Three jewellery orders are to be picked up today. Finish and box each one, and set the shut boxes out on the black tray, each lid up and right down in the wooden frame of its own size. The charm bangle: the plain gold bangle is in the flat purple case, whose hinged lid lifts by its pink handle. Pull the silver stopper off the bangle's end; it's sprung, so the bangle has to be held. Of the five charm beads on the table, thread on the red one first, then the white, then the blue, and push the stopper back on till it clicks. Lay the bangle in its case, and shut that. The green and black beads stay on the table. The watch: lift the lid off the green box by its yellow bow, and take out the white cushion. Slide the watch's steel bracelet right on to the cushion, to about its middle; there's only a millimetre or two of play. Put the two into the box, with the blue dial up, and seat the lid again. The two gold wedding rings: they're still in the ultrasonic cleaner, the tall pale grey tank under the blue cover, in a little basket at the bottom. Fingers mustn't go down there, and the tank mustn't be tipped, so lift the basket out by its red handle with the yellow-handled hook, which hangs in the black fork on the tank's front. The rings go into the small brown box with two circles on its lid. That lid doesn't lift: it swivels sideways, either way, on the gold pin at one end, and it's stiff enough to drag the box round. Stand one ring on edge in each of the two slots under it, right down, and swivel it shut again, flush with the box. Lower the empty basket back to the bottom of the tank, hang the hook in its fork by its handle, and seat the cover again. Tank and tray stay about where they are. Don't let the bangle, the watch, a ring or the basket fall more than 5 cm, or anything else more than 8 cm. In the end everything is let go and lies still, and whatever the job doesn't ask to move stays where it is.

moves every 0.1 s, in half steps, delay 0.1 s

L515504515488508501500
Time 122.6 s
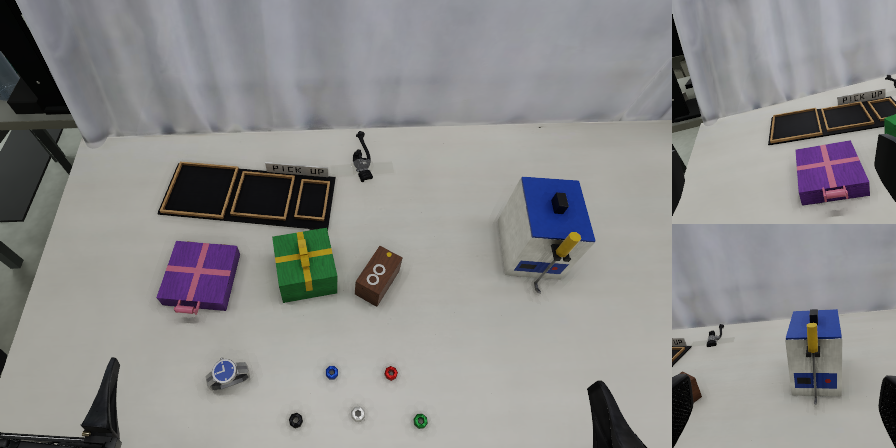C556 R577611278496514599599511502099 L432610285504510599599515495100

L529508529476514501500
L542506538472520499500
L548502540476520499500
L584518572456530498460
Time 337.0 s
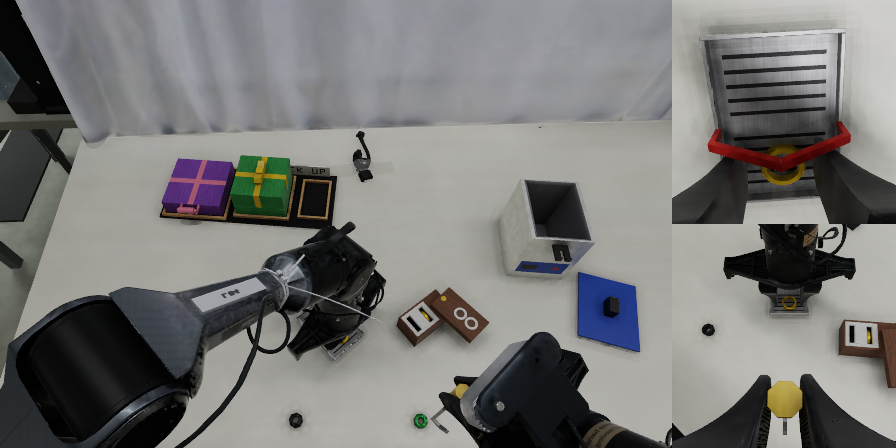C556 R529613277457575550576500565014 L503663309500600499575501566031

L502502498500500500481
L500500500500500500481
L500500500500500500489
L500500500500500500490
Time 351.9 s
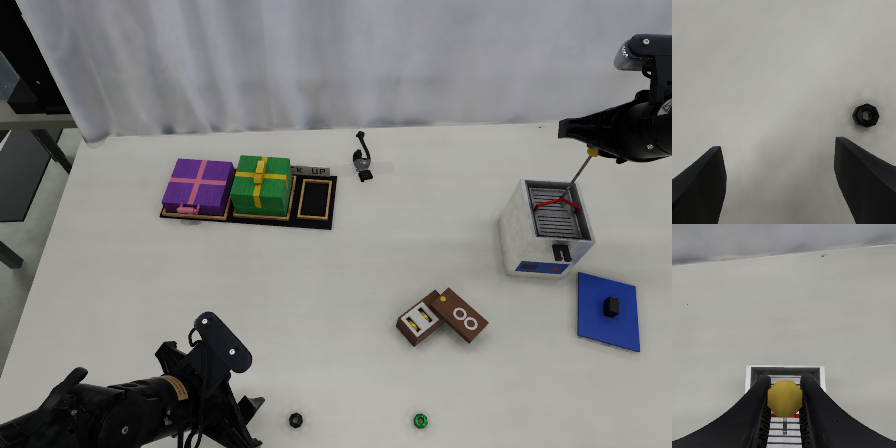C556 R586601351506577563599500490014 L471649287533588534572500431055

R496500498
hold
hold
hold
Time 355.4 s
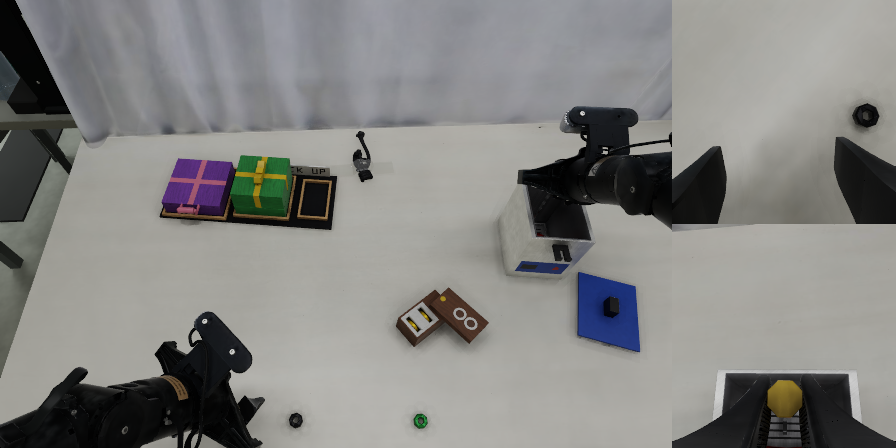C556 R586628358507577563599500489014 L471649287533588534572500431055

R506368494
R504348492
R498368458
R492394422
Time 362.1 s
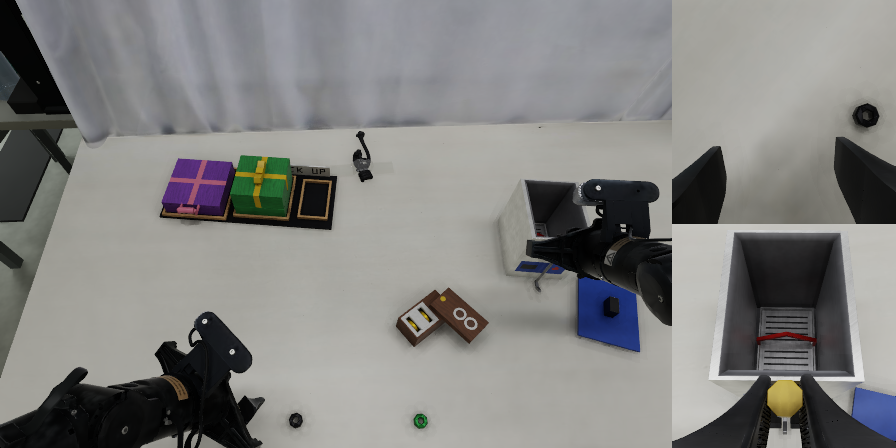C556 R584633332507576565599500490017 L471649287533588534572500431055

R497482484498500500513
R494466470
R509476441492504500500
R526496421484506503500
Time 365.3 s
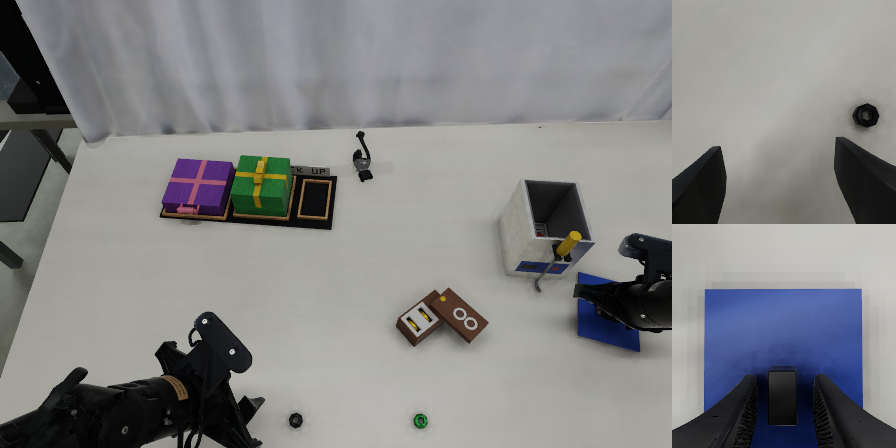C556 R609661319512593535595500468029 L471649287533588534572500431055

hold
R498500500500500500477
R498502498500500500477
R500502498500500500489
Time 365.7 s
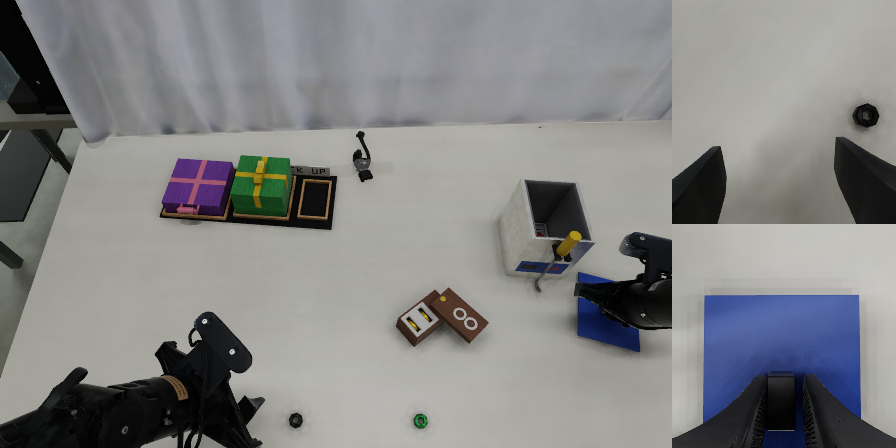C556 R609661319513593536595500467016 L471649287533588534572500431055

R500502498500500500494
R500502498500500500494
R498502498500500500494
R500478500 L512502507502498498500
R502454500 L527502515506496496500
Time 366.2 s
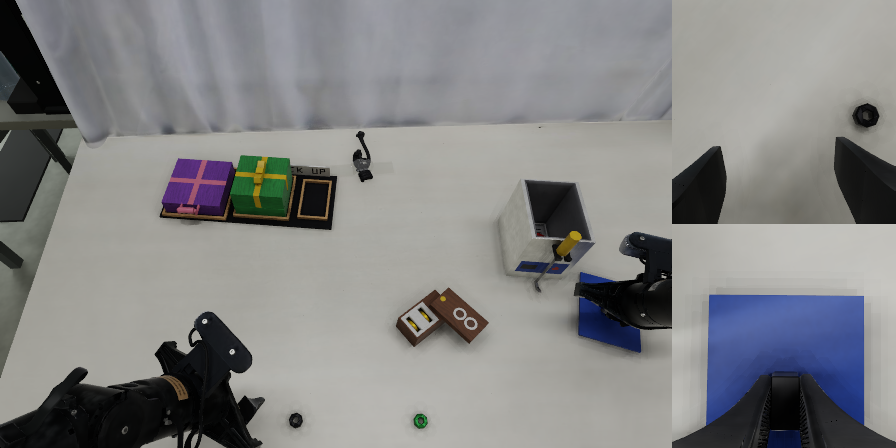C556 R609661319513593536595500467014 L471649287533588534572500431055

R509410516496494500490 L596510537521496483500
R516374537496488500490 L659512560534494468500
R519352553508468498490 L674510569540500462500
R519350551520452495490 L661504564536506458500
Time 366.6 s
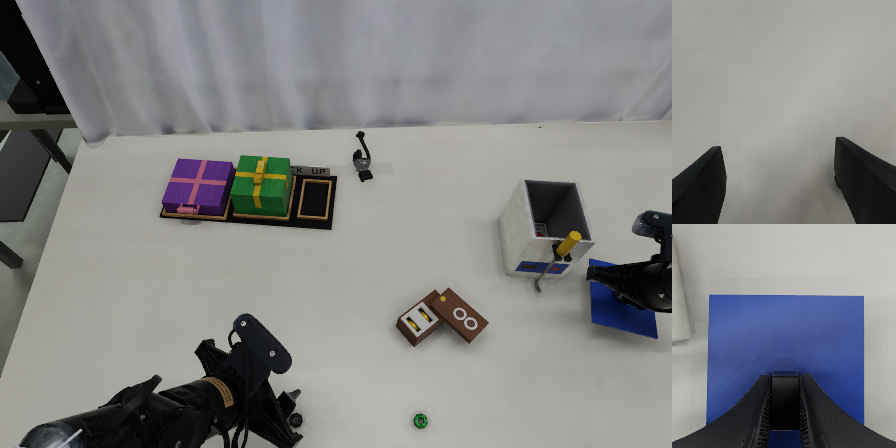C556 R610649322511593534596499472014 L486653292538582543573502432055

R502374576522446497490 L612500540524508469500
R487394607518448499490 L571498522515508479500
R465418628510456503490 L584502528517512477500
R447442631500460506490 L616508540524520469500
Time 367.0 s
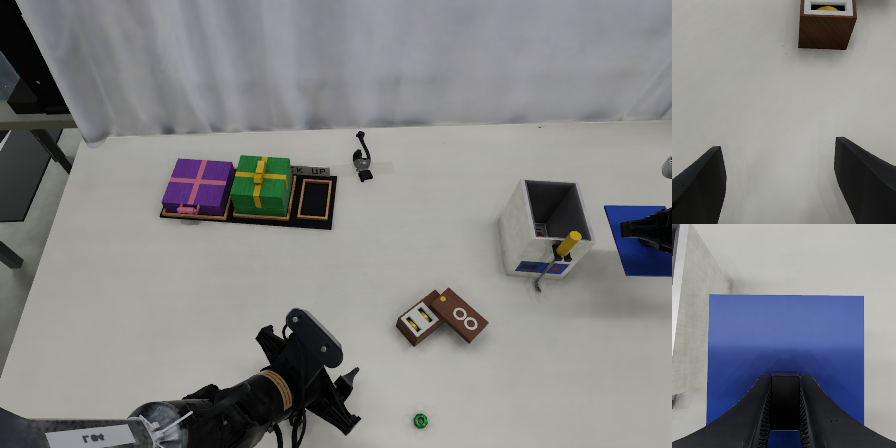C556 R612630336503589545600498499014 L504655298551569551570501429055

R405468595490482507490 L626508544526522467500
R375484560484502507490 L614502542524522467500
R387494516484520505490 L571496526515514479500
R417500490490528501490 L537494514507508488500
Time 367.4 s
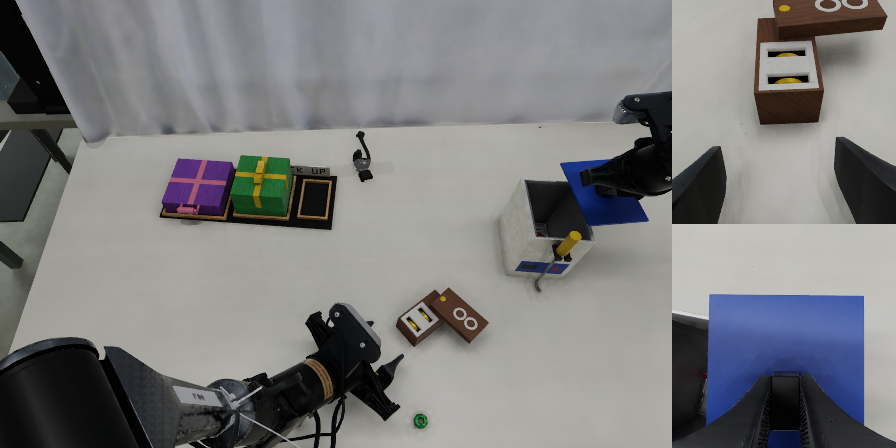C556 R597627352496591541600501508014 L521658304567554552561500421055

R447500479496528498490 L512494507504502494500
R463496476498526498490 L506496508
R471488487502518498490 L506496508
R478484493504510498490 L504496506
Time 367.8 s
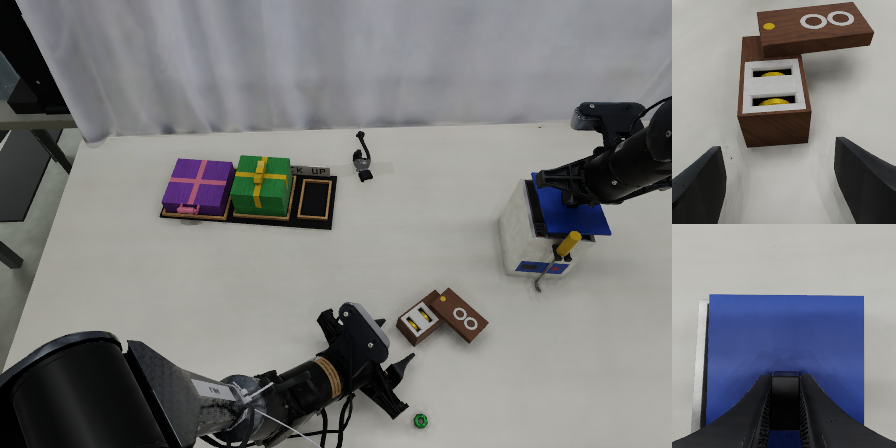C556 R587630348503593535600500492014 L524658305569551551560499420055

R486496499504504500490 L504494506
R492512500 L502496504
R496514502
R496512504
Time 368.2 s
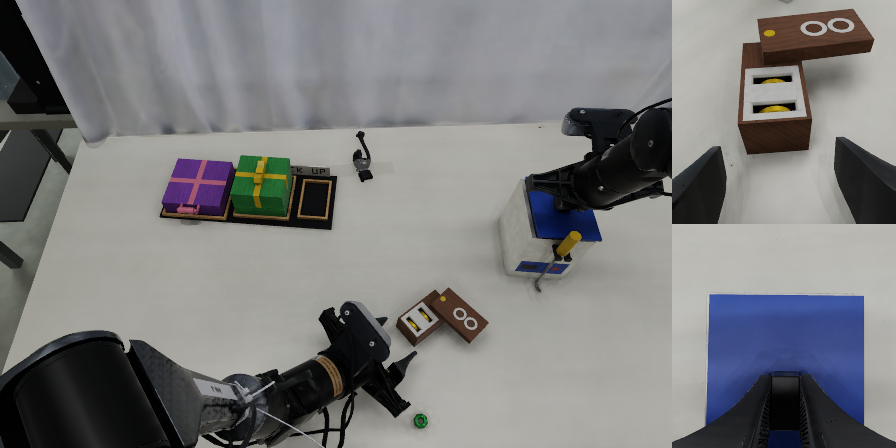C556 R586632347504593536600500490014 L524657305570550551560499420055

R496504504
hold
hold
hold
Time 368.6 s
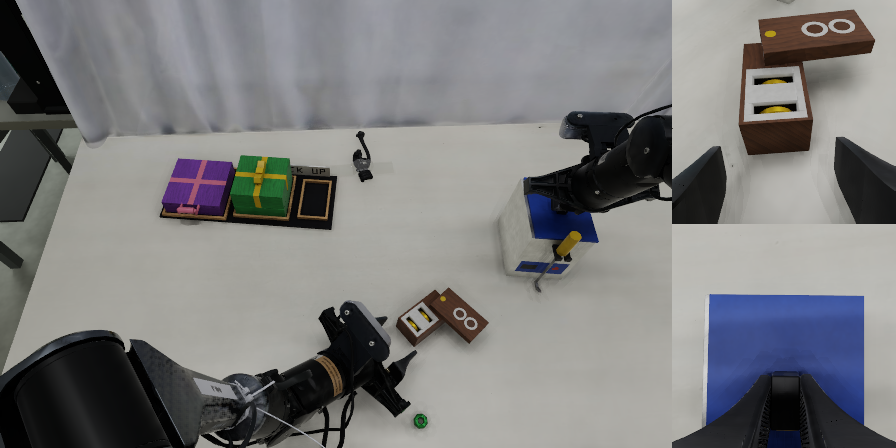C556 R586633348504593537600500490014 L524657305570550551560499420055

hold
R496498500 L513508511
R492498500 L527518521
R492498498500500500517 L533522524
R494498498500500500517 L533526522
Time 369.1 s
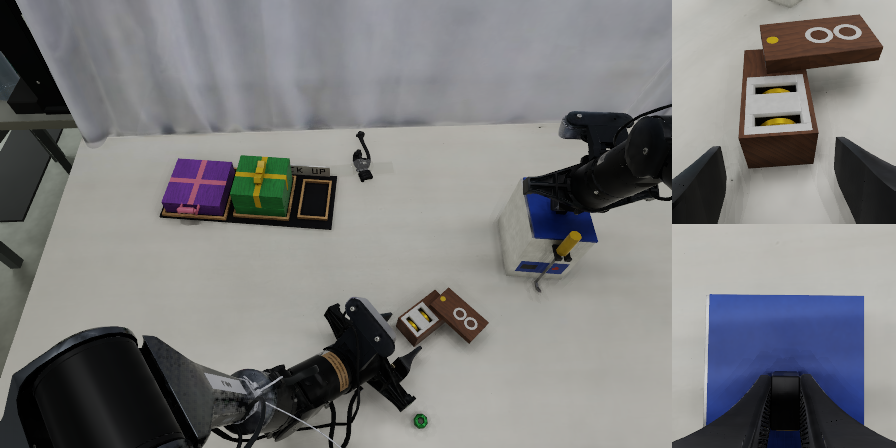C556 R586633348504593537600500490015 L527658308570548552560499420055

R495476488500500500513 L519520511
R497454480 L508514502
R464456458494480498500 L500510496
R429468442488462497500 L498508496
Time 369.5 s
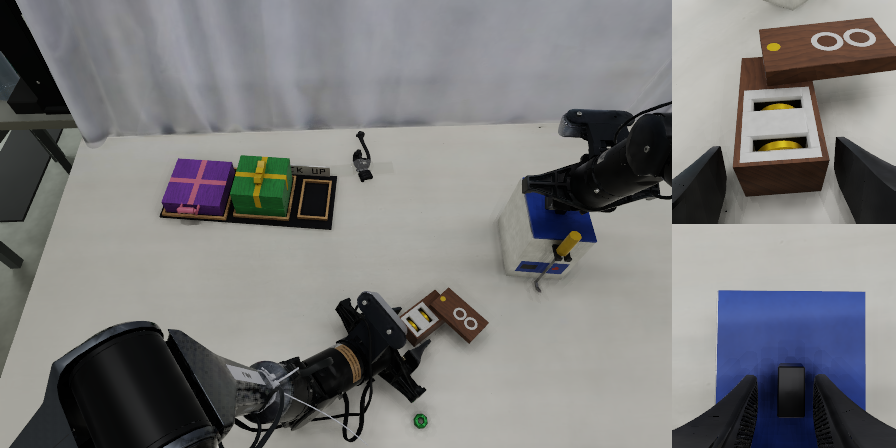C556 R584630347504593537600500491029 L530660310570548552560499420055

R396498427482444497517 L498508496
R380522418480438497517 L500508496
R381546414478436495518 L500506496
R389558414478438495510 L500504498
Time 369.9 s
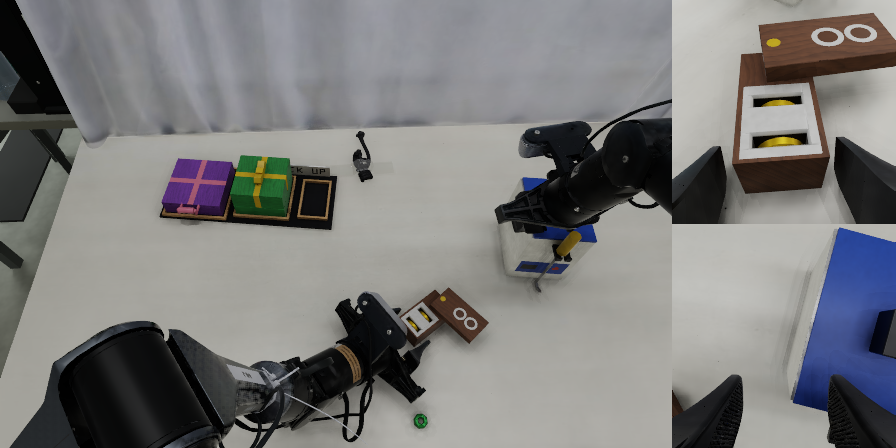C556 R569630336497596529598497519047 L530661310570549552560499420055

R397568413478438493505 L500502500500502500476
R402574417478438493500 L500500500500502500476
R421562434484448495500 L500500500500502500487
R439552449488458495500 L502500500500500500490
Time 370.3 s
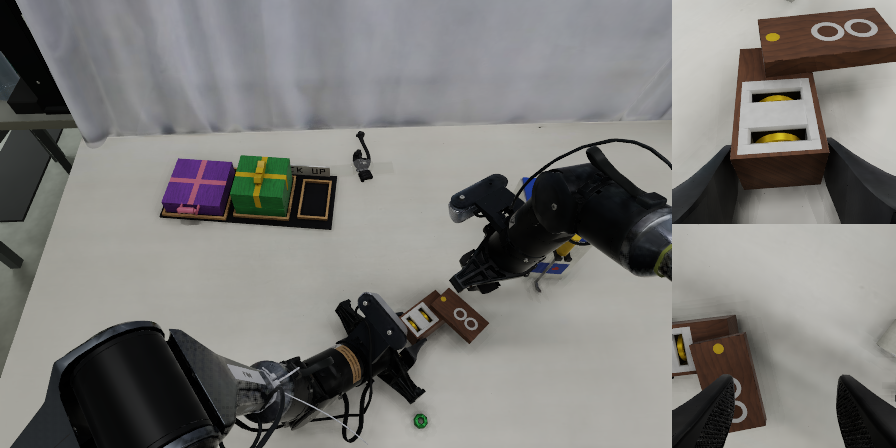C556 R552641321494599514586498552054 L530661310570550551560499420042

R460534466492474496500 L500500500500500500490
R473522479496482498500 L500500500500500500490
R486512491498490500500
R494506494498494500500
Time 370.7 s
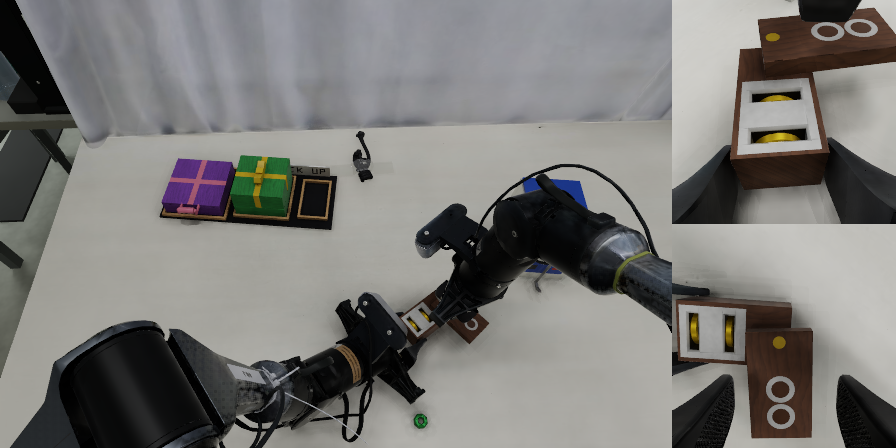C556 R545647316494599509577499564054 L530661310570550551559499420042

R498504498
R498504498
R498504498
hold
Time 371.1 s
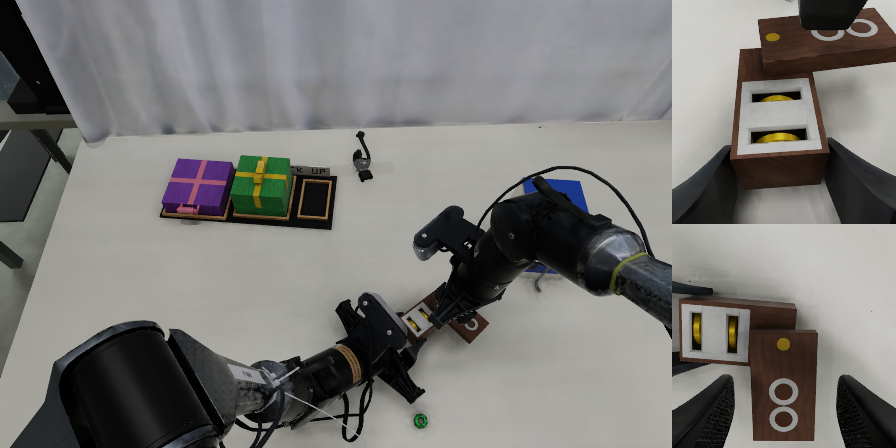C556 R545647315494599509576499565054 L530661310570550551559499420042

hold
hold
hold
hold
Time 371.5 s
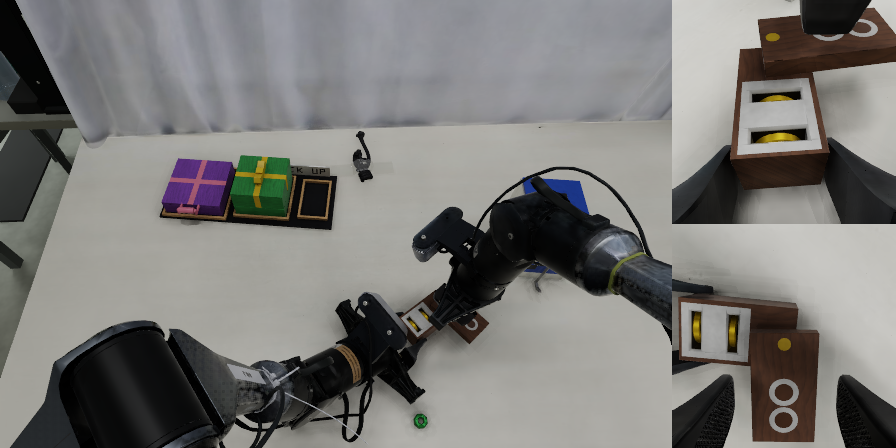C556 R545647315494599509575499566054 L530661310570550551559499420042

R498518500
R498536502500504502500
R498544504
R498544504
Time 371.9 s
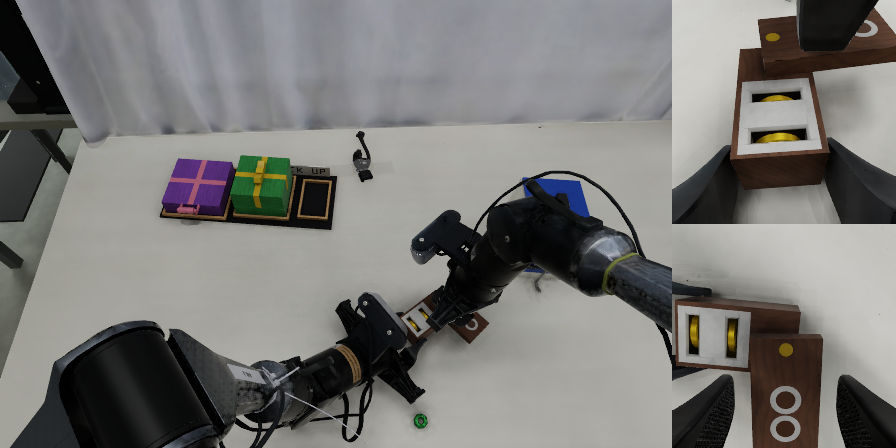C556 R545650315494599508576500565054 L530661310570550551559499420042

R498528504
R500514502
R500506500
hold
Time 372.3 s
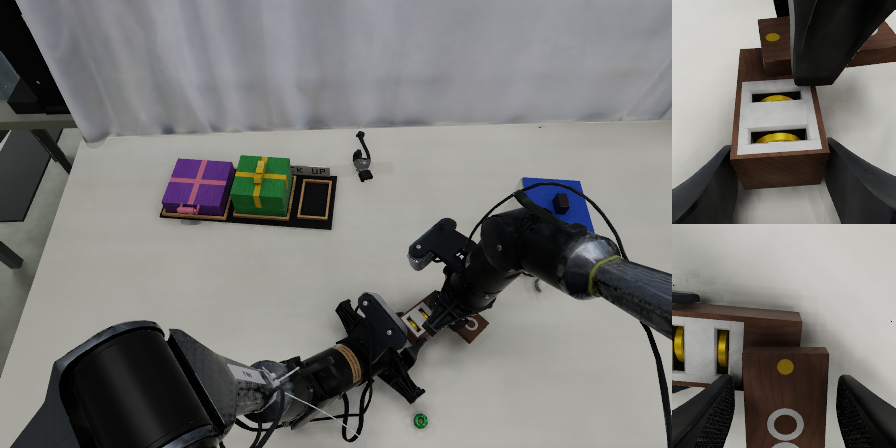C556 R544655316493599508576500565054 L530661310570550551559499420042

hold
hold
hold
hold
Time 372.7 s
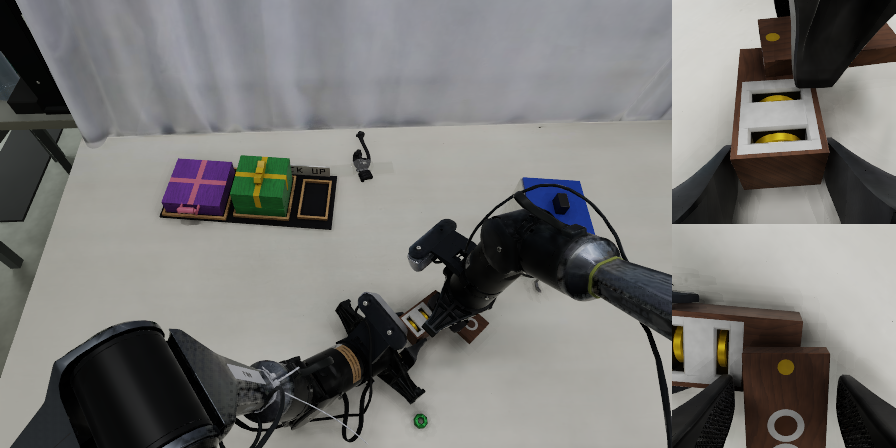C556 R544655316493599508576500565054 L530661310570550551559499420042

R500500500500500500477
R500500502500500500477
R500500500500500500487
R500500500500500500490
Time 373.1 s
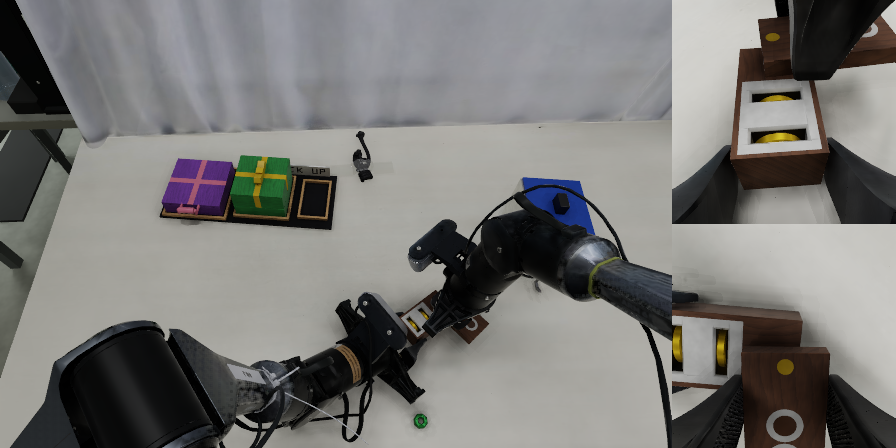C556 R544655316493599509576500565042 L530661310570550551559499420042

R500500500500500500490
R500500500500500500490
R498500498500522500490
R496500496500544500490
R494500496500570500490
R492500496500584500490
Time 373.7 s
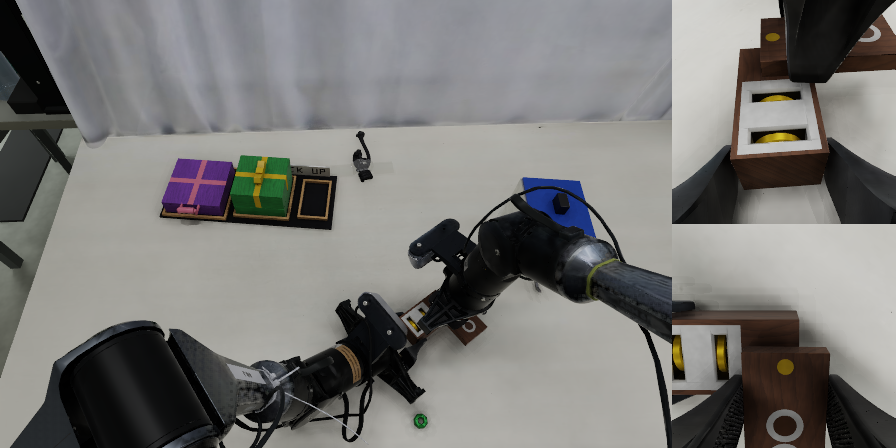C556 R544655315495599509584500554042 L530661310570550551560499420042

R490500497500592500490
R490500497500594500490
R490500499500594500490
R490500501498592500490
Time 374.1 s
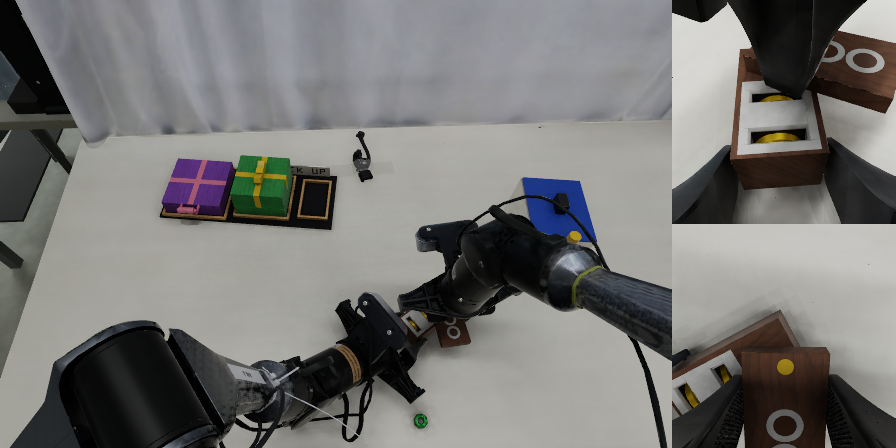C556 R542655315500599511600500500042 L530661310570550551559499420042

R490500503498592500490
R490498505498592500490
R490498507500594500490
R492498508498596500490
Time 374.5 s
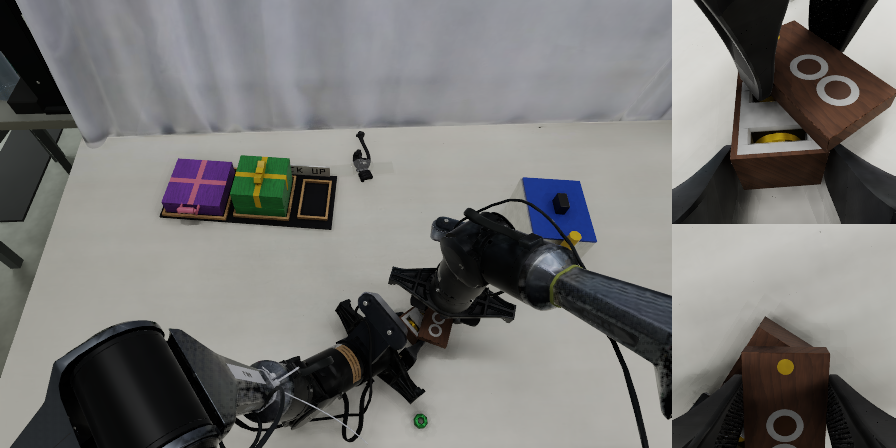C556 R540655316505599510587500451042 L530661310570550551559499420042

R494498508498584498490
R496498508498572498490
R500498504500544498490
R502500502500522498490
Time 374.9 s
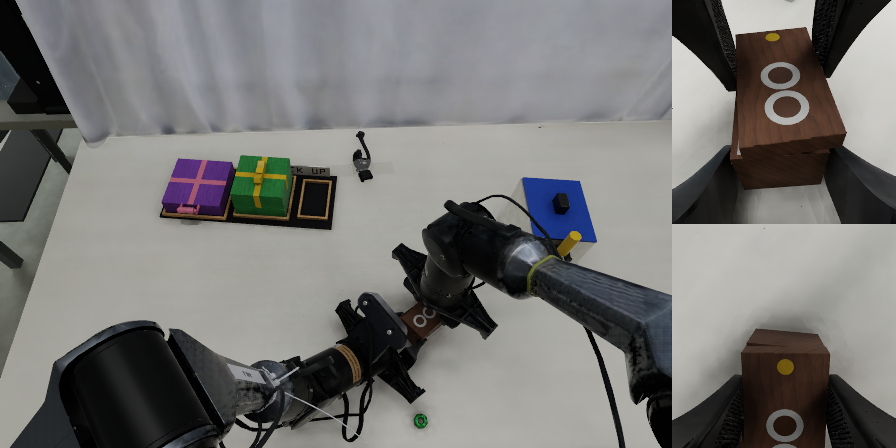C556 R539655317508599507563500422042 L530661310570550551559499420042

R502500500500508498490
R502498500
R504500500
R504500500
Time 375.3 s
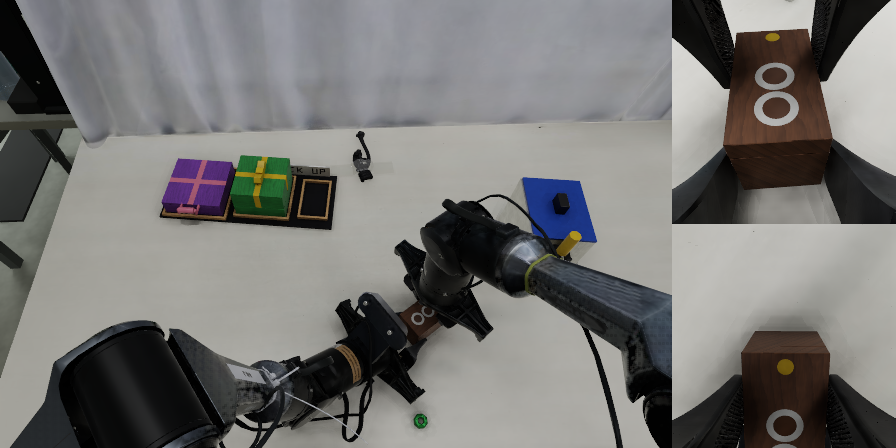C556 R539655317508599506558500419042 L530661310570550551559499419042

R502498500500500496514
R502498500500500498513
R502474498498498498509
R500450498500496500500
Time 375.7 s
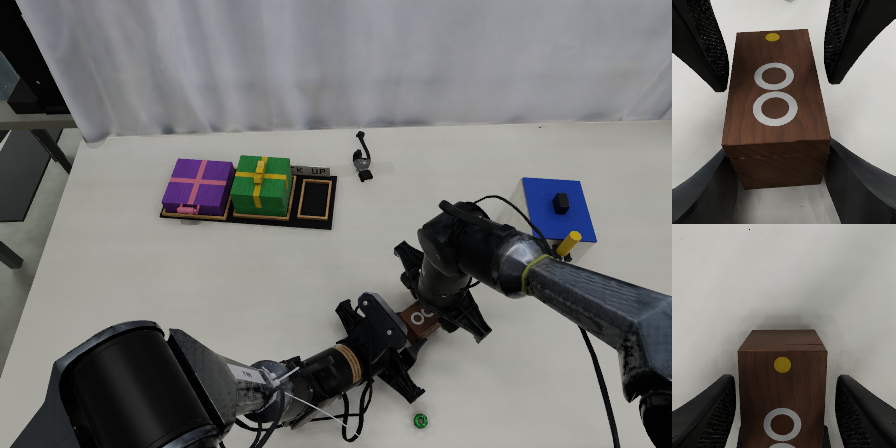C556 R539655316509599506557499418053 L530661310570550551559499420042

R525436483502470498500
R549432469504446500500
R568446454506426498500 L500498500500500500514
R579460446506418498500 L500498500500500500513
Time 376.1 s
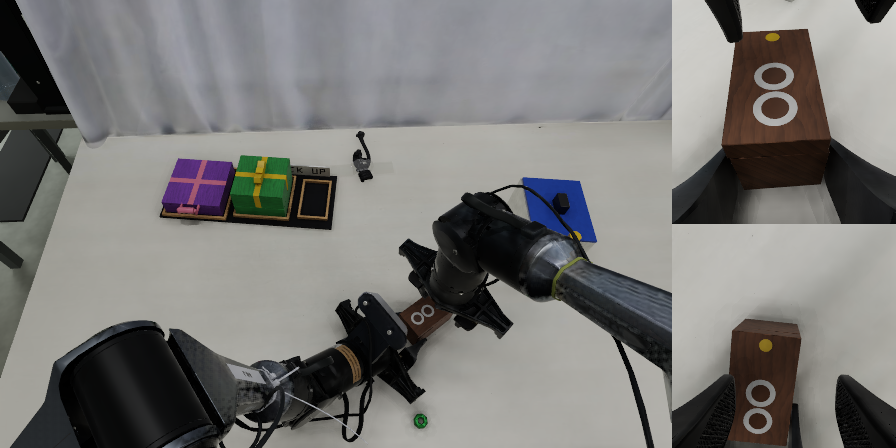C556 R542646312509599507570498429053 L530661310570550551559499420043

R581468446508414498500 L504496502491500512509
R581468446508410500500 L508492504481502525500
R583468446508412500500 L510484507476500537500
R583470444510412501500 L511476511474498543500
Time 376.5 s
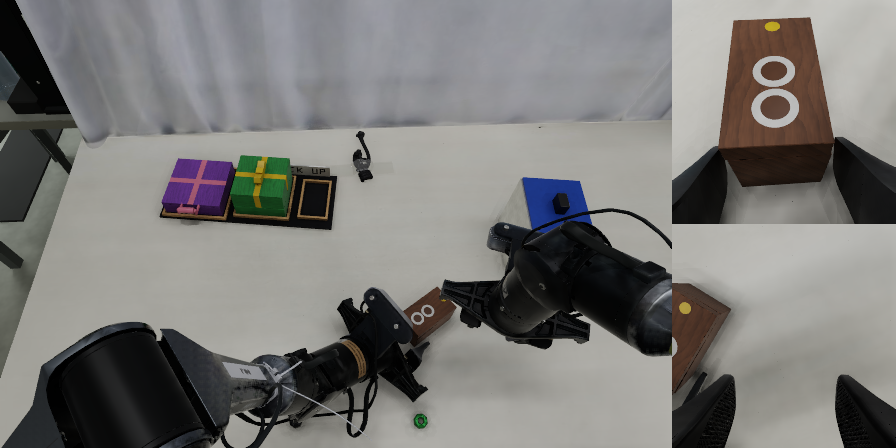C556 R558640301506599512597498474053 L531662310564562546559499420053

R569474448510426501500 L510476509469500550500
R556478457510436501500 L510476505461502552500
R531486476508462502500 L508476498462504546500
R514492491506480502500 L504482494466504540500
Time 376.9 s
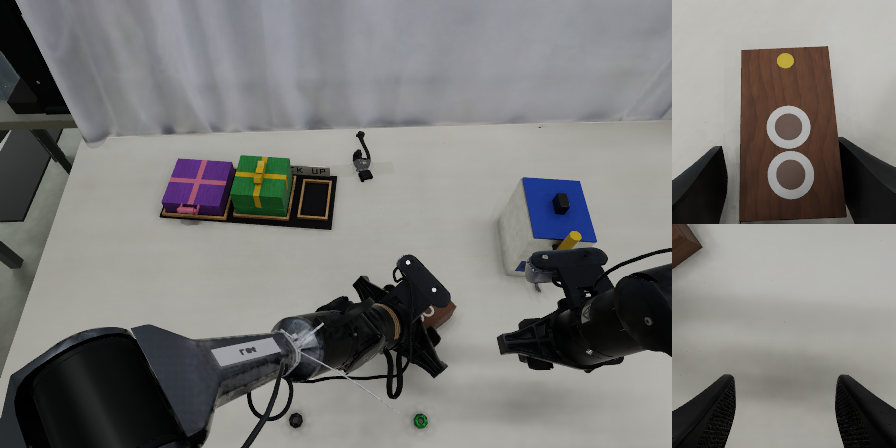C556 R568637293500599515599498511053 L534657313544583534560500420053

R504496500504494502500 L496498492477502525500
L492506494489500515500
L494506496496500506500
hold
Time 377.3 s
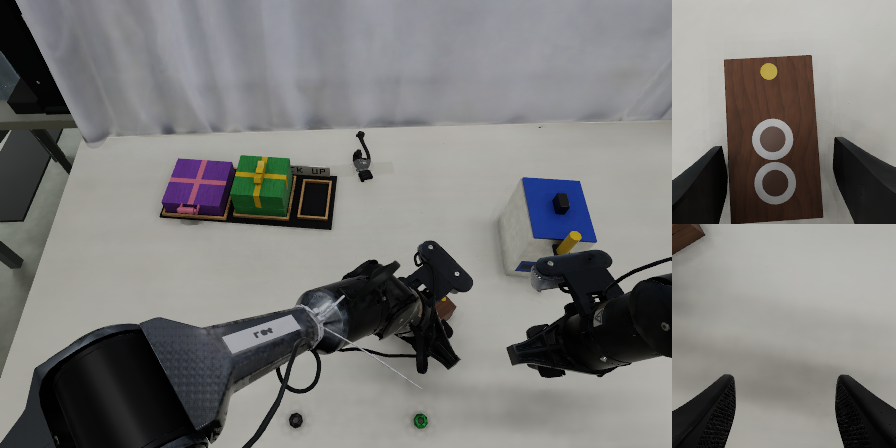C556 R568636293500599515599498513053 L534656312535590525560499420053

L500498502500500502477
L500498502500502502477
L500498500500502502488
L500498500500502500489
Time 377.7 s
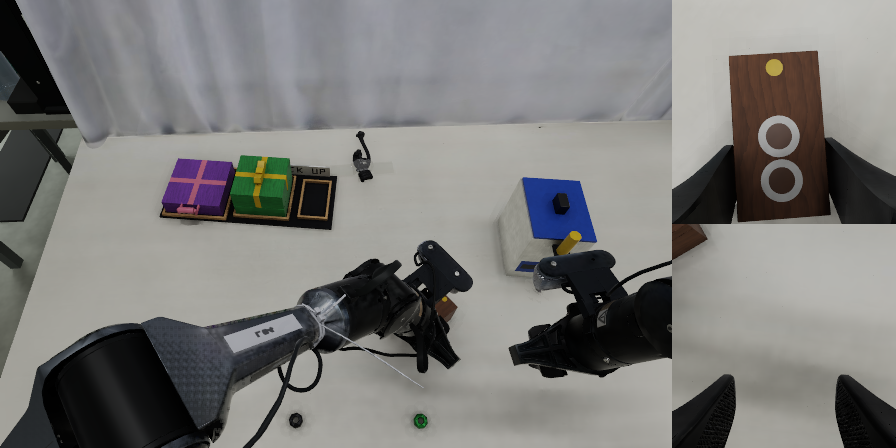C556 R568636293499599517599499513053 L533657312534591525560499420042

L500498500500500500490
L500498500500500500489
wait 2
L496476506
L493452510500496500490
L461456554506476500490
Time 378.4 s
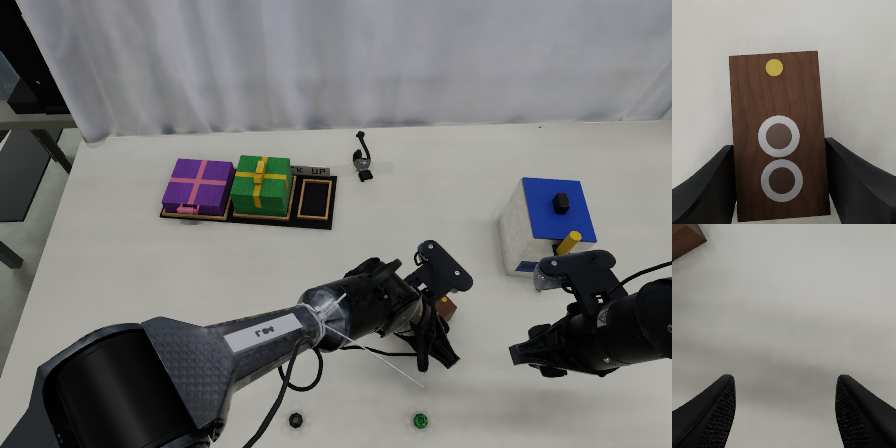C556 R568636293499599517599499513053 L533656312533591524560499420042

L435464597512458499490
L413472633516442497490
L401476645516438499490
L399470643516434499490
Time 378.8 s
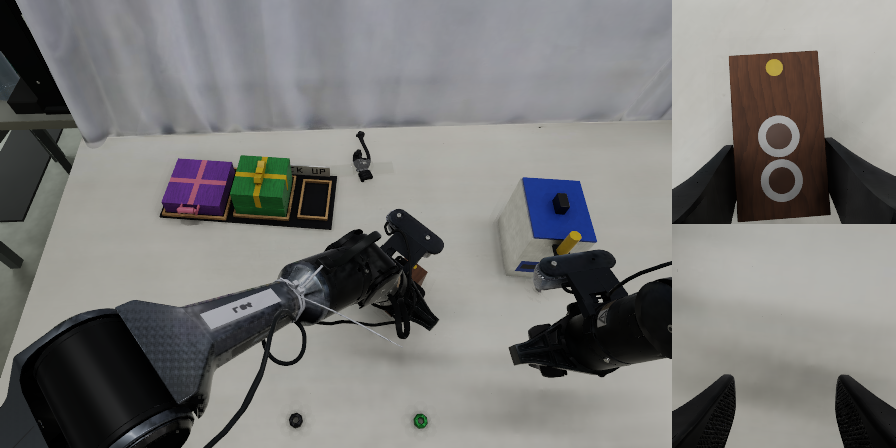C556 R568636293499599517599499513053 L520652329523590537578505438042

L397466637514432501490
L395474632512430503490
L393482632512430505490
L411496605510444505490
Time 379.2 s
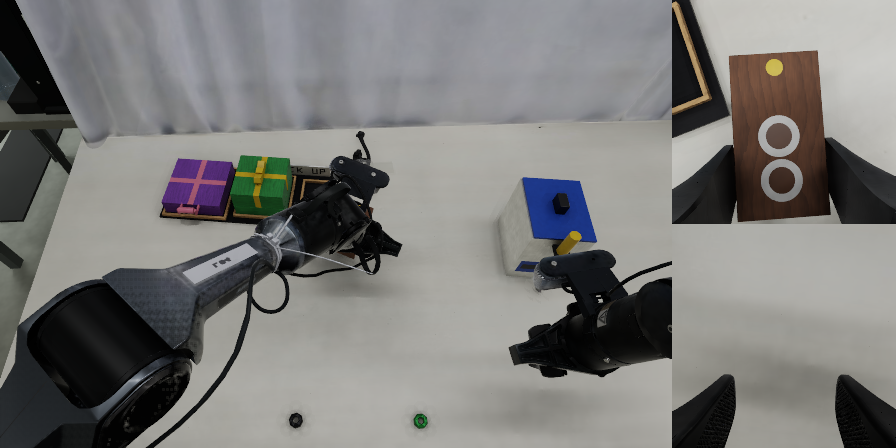C556 R568636293499599517599499513053 L506649349507588547594510467042

L428506578506458506490
L453508550504474504490
L470506536504482502490
L485498521504490500490
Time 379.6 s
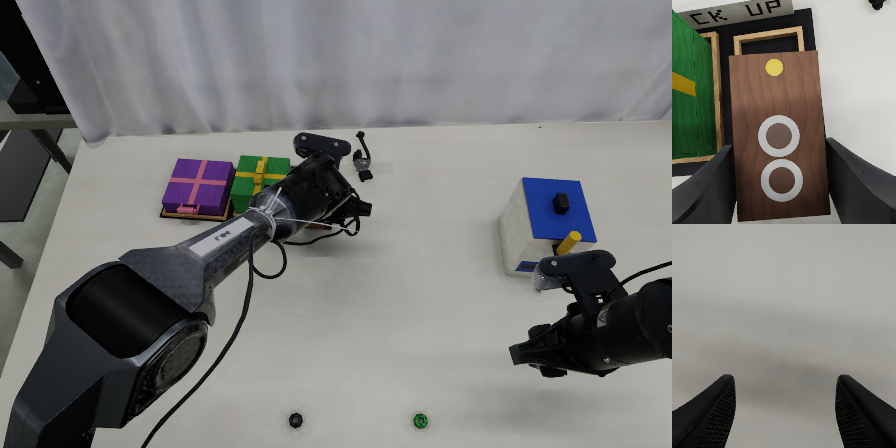C556 R568636293499599517599499513053 L493651361492587549598515490042

L493494512504494498490
L498490508
L498490508
L500490506
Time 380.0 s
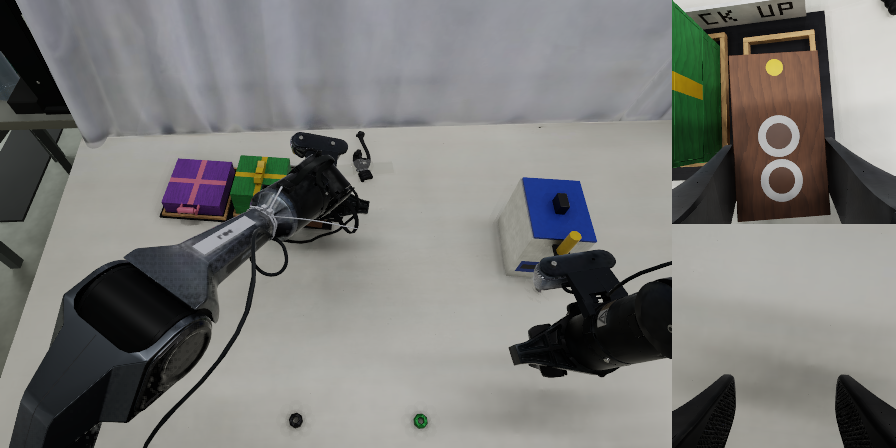C556 R568636293499599517599499513053 L493652362490586549599515493042

L500490506
L500492506
L500492504
L500494502
L500496502
